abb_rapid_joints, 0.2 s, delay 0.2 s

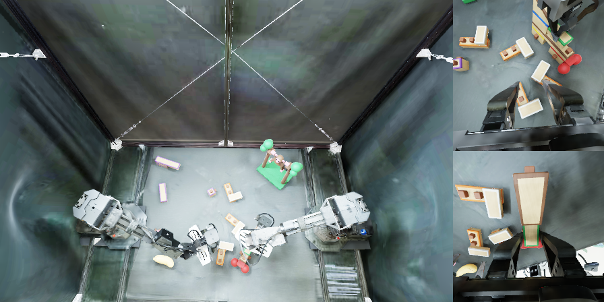R joints 13 8 19 0 61 135, -95 -107 78, -1 1 -100, -52 -86 0, 30. L joints -23 5 29 50 39 -85, -72 46 95, 27 -57 -77, -90 -43 0, 46. Camera -223 8 1241, 45 -1 -89, 1 -100 2
T_ROB_R: MoveAbsJ [13.4,7.7,19.2,0.3,61.4,135.4], vmax, fine, tool0;
T_ROB_R: g_MoveTo 30.4;
T_ROB_L: MoveAbsJ [-23.2,5.0,29.4,49.7,38.7,-84.5], vmax, fine, tool0;
T_ROB_L: g_MoveTo 45.5;

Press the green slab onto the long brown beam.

T_ROB_R: MoveAbsJ [13.4,7.8,19.8,0.2,60.9,134.8], vmax, fine, tool0;
T_ROB_R: g_MoveTo 0.0;
T_ROB_L: g_MoveTo 46.5;
